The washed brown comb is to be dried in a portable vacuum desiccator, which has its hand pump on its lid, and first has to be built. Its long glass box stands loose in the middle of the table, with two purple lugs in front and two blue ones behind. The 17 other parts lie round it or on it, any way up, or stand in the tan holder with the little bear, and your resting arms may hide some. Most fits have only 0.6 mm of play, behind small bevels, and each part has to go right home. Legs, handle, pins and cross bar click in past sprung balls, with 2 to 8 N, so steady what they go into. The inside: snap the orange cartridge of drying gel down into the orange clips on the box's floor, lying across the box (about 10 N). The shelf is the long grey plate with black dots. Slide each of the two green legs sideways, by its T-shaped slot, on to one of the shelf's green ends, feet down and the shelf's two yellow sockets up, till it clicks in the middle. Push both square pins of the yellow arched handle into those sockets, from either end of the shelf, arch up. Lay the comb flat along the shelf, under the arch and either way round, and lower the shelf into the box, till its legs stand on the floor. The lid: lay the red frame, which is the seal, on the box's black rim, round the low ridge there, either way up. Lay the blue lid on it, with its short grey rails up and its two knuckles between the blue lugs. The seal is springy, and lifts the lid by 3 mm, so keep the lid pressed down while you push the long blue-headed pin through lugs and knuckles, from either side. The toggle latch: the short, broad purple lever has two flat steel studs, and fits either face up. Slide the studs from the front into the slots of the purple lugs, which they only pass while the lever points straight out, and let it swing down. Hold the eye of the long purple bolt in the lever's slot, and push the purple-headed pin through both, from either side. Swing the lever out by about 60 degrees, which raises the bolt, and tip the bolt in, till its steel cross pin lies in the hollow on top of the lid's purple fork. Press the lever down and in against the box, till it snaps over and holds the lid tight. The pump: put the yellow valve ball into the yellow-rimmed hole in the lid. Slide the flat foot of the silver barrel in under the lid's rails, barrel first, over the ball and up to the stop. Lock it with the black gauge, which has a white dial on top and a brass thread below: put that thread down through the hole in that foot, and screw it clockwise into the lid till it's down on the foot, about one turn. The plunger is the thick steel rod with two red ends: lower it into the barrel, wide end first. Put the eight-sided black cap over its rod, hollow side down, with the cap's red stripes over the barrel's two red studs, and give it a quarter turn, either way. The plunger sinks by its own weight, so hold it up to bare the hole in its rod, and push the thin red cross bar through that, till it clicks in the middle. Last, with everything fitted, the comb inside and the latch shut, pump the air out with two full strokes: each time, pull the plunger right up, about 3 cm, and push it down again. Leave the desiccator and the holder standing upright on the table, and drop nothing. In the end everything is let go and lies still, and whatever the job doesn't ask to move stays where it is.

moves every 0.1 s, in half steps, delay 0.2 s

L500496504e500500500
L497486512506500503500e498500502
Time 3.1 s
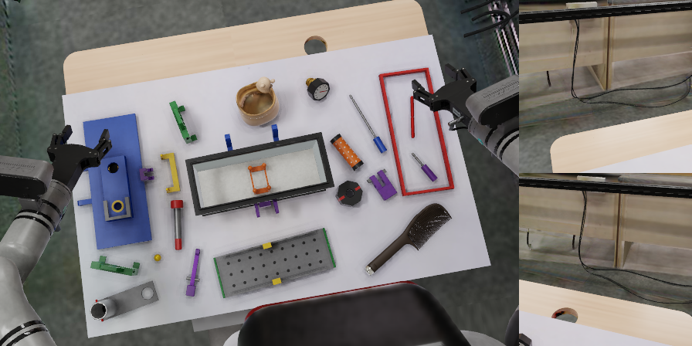C580 R577714333467558574590496543064e585654224 L421715306512557581599497487065e443655200

L492470525512500505500e496498502
L488458537515498508500e492498503
L486444545521498510500e488498503
L483432551525498510500e485496505
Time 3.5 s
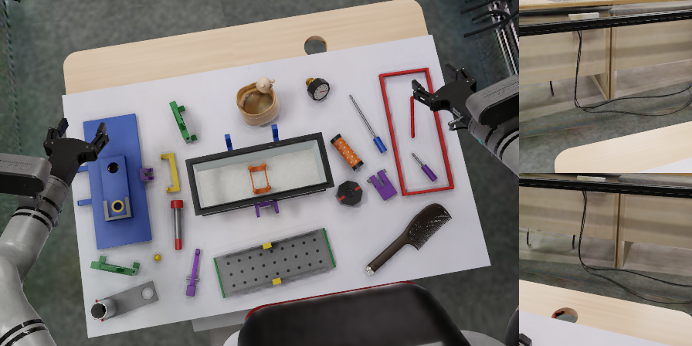C580 R577714333467558574590496543064e585654224 L420711310510553584599500488065e443655201

L475424554525496510500e483496506
L473418554525494510500e483496508
L469414551527492513500e483496506
L465414547527488513500e481494506
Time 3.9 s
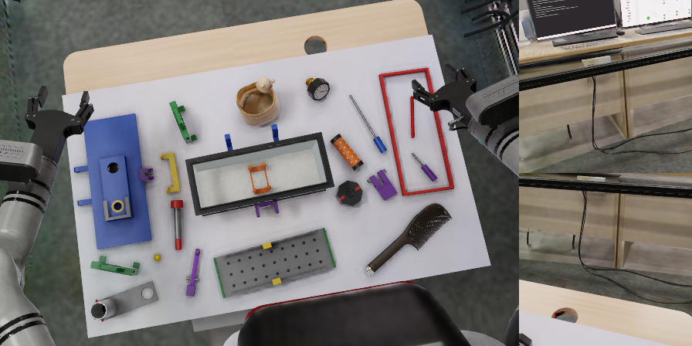C580 R577714333467558574590496543064e585654224 L415697320505538593599510491065e440654201

L462420543523486508500e479494506
L458428536519484508500e479494508
L455436530515482508500e479492508
L456452522512482505500e479492508
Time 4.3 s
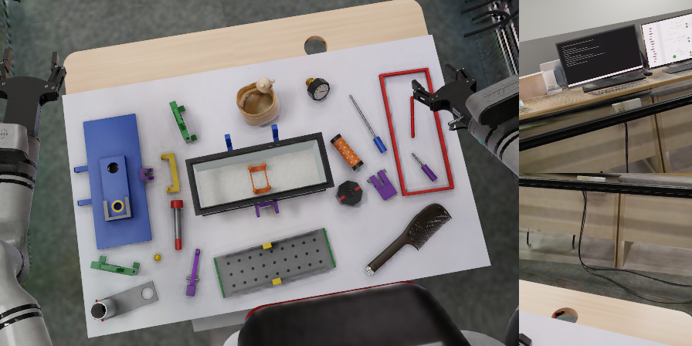C580 R577714333467558574590496543064e585654224 L408680330494521598598520502065e436653203

L456468518506480503500e479492510
L459486512500480498500e479490510
L463500506494482501500e479490510
L466520501488484499500e477490510
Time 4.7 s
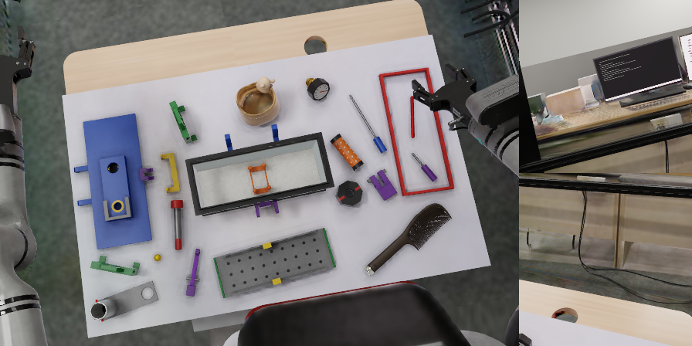C580 R577714333467558574590496543064e585654224 L399672334479514597596523517065e432651205

L472534497484486496500e481490510
L481548492480488494500e483490510
L493556487476490496500e483490510
L500562484474492496500e483490508
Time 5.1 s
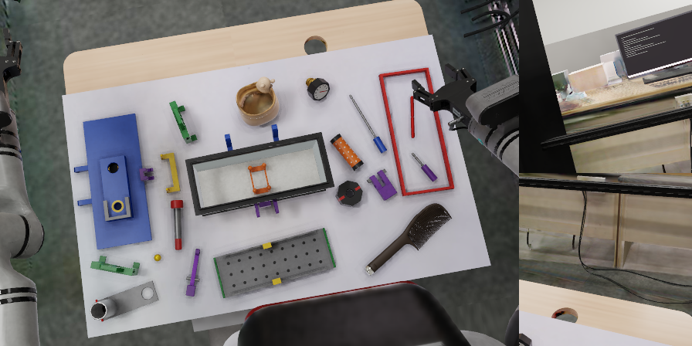C580 R577714333467558574590496543064e585654224 L392677333468524592593525526065e428649207

L506564480474496496500e485490509
L510564477472500495500e485490507
L515562473474500496500e485492507
L518554476476500494500e487492507
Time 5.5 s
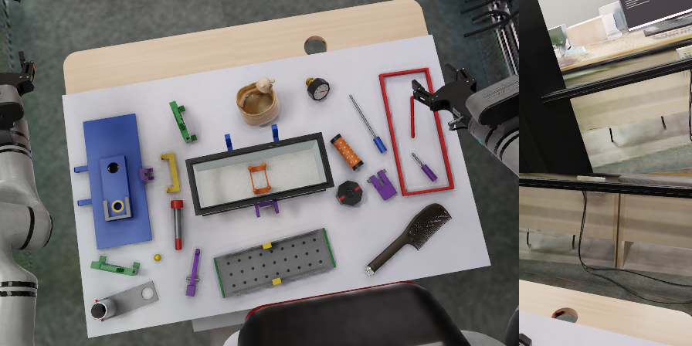C580 R577714333467558574590496543064e585654224 L392691329465542584593528524065e425647208

L516546477478504496500e491494505
L516536481484504496500e492494503
L514528483488502497500e494496503
L507516491492500499500e496498502
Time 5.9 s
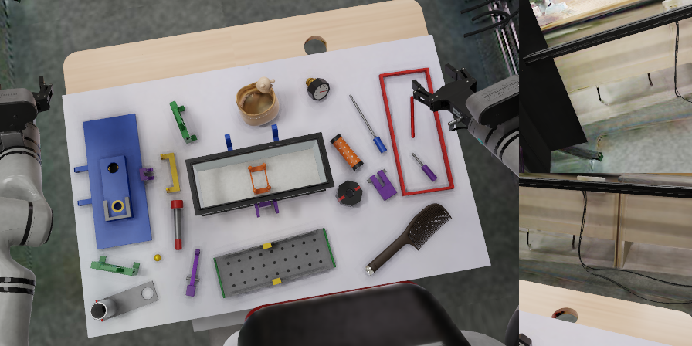C580 R577714333467558574590496543064e585654224 L396702324468556576594529518065e423646209

L502504498e498498502
hold
hold
hold
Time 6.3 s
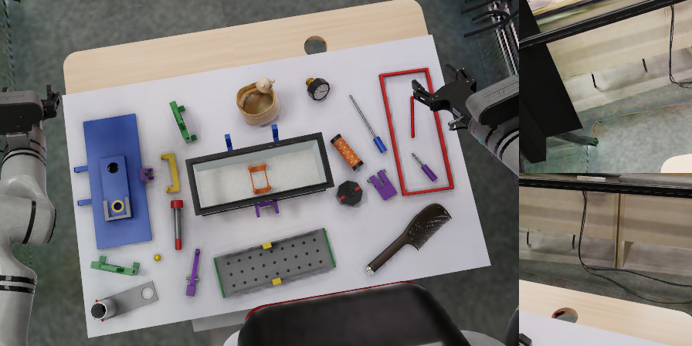C580 R577714333467558574590496543064e585654224 L397705322469560573594528517065e422645210

hold
R500496504e500500500
R499486512506500501500e502500502
R495470528512498499500e504498502
R494456538518500498500e506498505
R493442548522500498500e508498505
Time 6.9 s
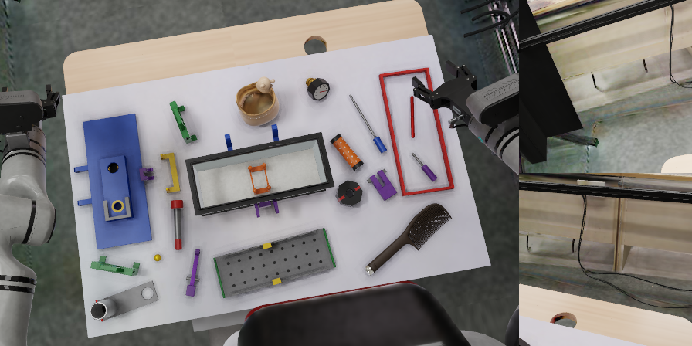C580 R577712335467556576590495543064e585654225 L397705322469560573594529517065e422645210

R495432554526502499500e509498509
R498422560528504499500e511496511
R498416558528504499500e513496511
R504410559530506499500e513494513
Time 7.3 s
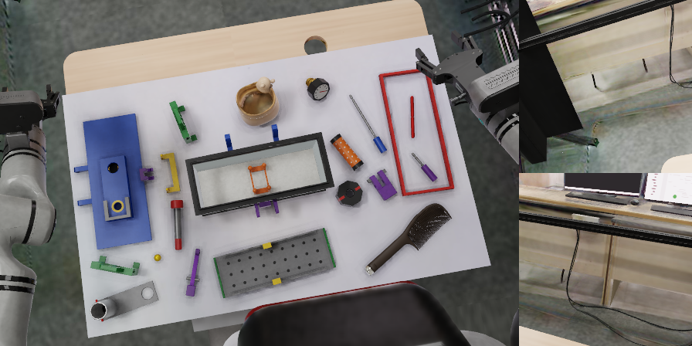C580 R575700345468543584590486541064e587654226 L397705322469560573594529517065e422645210

R509412555530510499500e513494513
R513418552526514501500e515494513
R520426546522514502500e515494515
R526434543518516502500e514492517
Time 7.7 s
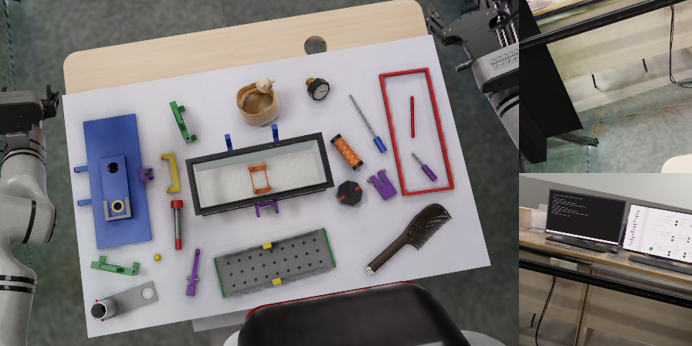C580 R576682357474524593592477532064e589653228 L397705322469560573594529517065e422645210

R529452537512518501500e517492516
R527466531506518501500e517492516
R530484523500518502500e515492515
R528502519496518498500e515490515
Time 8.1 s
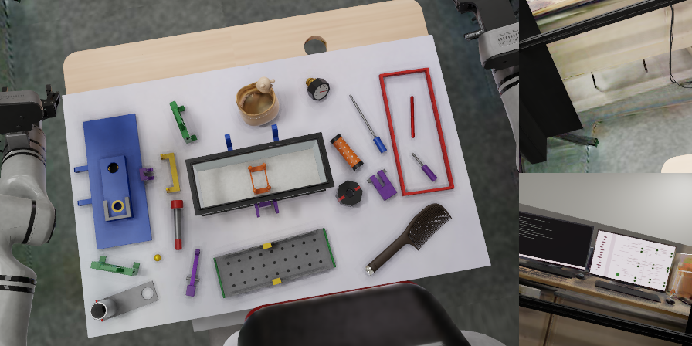C580 R581671365485514598595474518064e592651232 L397705322469560573594529517065e422645210

R527520513490516497500e514490517
R522536506484514498500e514490517
R518550498478514502500e511490515
R507560491476510500500e511492515
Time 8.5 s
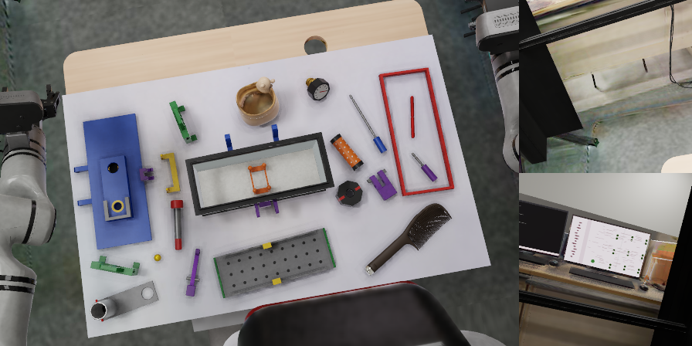C580 R587673368497519598596472508064e595649235 L397705322469560573594529517065e422645210

R499566486474506499500e511490515
R498568480472504495500e511490515
R495566473472502497500e511490513
R491562471474500496500e509492511
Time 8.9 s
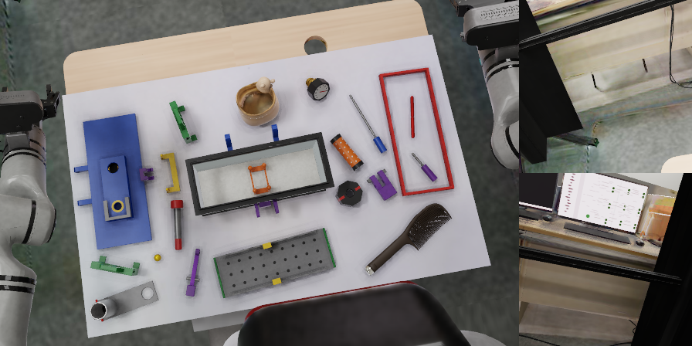C580 R588687365504537593596472507064e597648238 L397705322469560573594529517065e422645210

R491558469476498498500e507492509
R491548471478496498500e507494509
R492538475482498498500e505494509
R492526483488498499500e503496506
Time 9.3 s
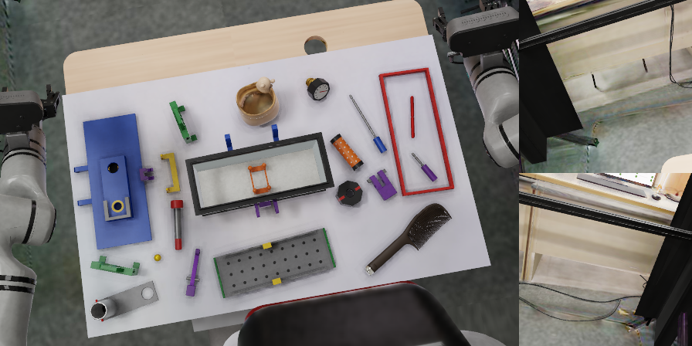C580 R587700358505554584595471513064e599646240 L397705322469560573594529517065e422645210

R495514491494498497500e502498504
R498504496e500498502
hold
hold
